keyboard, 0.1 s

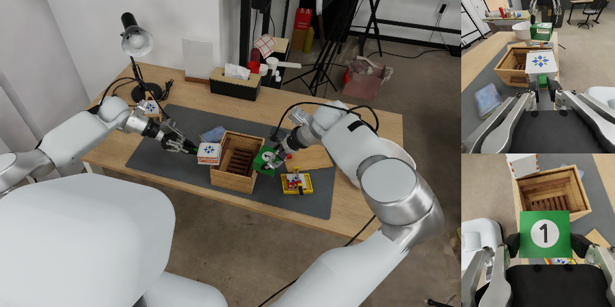R 126 813 676, -45 86 23, 47 0 88, 80. L -120 819 725, 84 53 -12, -13 -1 -99, 16. Camera 968, 0 75 66, 100 0 0

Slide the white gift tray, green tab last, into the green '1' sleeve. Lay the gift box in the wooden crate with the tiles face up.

R> a25 r1 w8 q7 x41 L> d7 f1 e1 l1 x16
